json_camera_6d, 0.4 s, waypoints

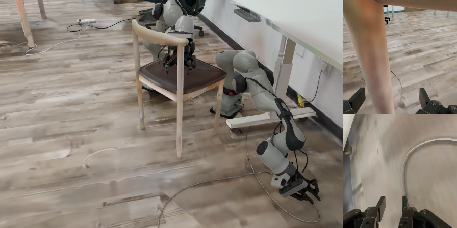R 651 389 1329, 71 70 12, -65 58 49, 31. L 27 -181 1309, -15 85 -51, -99 -9 15, 88. Camera 1107, 0 -83 -56
{"right": {"position": [0.651, 0.389, 1.329], "rotation": [-0.274, 0.424, -0.864, -0.652, 0.579, 0.490], "gripper": 0.031}, "left": {"position": [0.027, -0.181, 1.309], "rotation": [-0.080, -0.523, -0.848, -0.985, -0.089, 0.148], "gripper": 0.088}}

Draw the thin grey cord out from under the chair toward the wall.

{"right": {"position": [0.634, 0.354, 1.317], "rotation": [-0.258, 0.442, -0.859, -0.712, 0.514, 0.478], "gripper": 0.030}, "left": {"position": [0.035, -0.235, 1.342], "rotation": [-0.075, -0.515, -0.854, -0.985, -0.095, 0.144], "gripper": 0.088}}
